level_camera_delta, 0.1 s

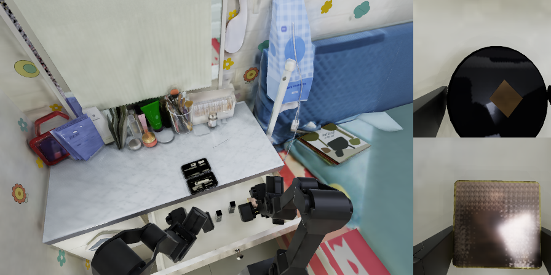R 208 852 316, -10 92 38, 96 0 26, 58. L -61 855 249, 4 84 54, 92 -24 31, 76. Camera 747, 0 79 62, 100 0 0

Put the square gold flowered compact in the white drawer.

R490504494501495501482 L500507499499500500481
